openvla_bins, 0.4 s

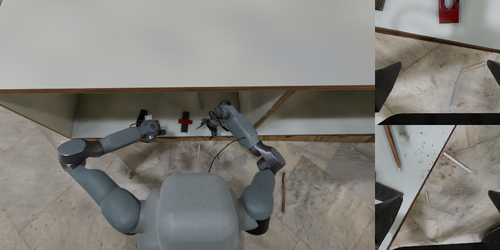R 119 54 1282, -29 49 82, 54 79 -29, 101. L -210 72 1268, -5 17 98, 97 -21 8, 100. Camera 1428, 1 -34 -94

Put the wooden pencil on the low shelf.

done
